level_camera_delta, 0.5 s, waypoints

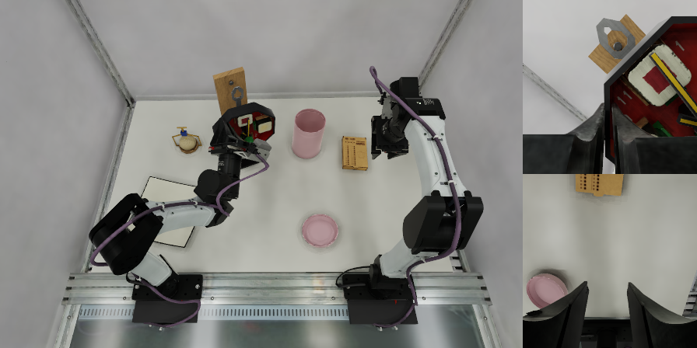R 319 755 489, 2 94 35, 100 -1 -3, 37. L -116 640 515, 10 -39 92, 66 72 23, 5. Camera 970, -3 87 49, 100 3 0

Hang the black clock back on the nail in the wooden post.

R500500500500500500501 L499502506501498498495
